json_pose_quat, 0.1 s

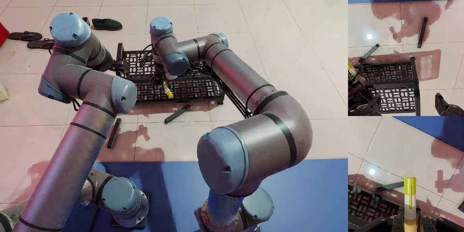R 465 113 274, 7 1 -100, -49 87 -3, 21. L 376 291 435, 48 0 -88, -2 100 -1, 87. Camera -177 37 985, 56 3 -83, 5 -100 0
{"right": {"position": [0.465, 0.113, 0.274], "rotation": [0.035, -0.253, 0.967, -0.006], "gripper": 0.021}, "left": {"position": [0.376, 0.291, 0.435], "rotation": [0.248, -0.009, 0.969, -0.002], "gripper": 0.087}}

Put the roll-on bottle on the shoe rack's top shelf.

{"right": {"position": [0.490, 0.156, 0.315], "rotation": [0.045, -0.397, 0.917, 0.001], "gripper": 0.000}, "left": {"gripper": 0.088}}
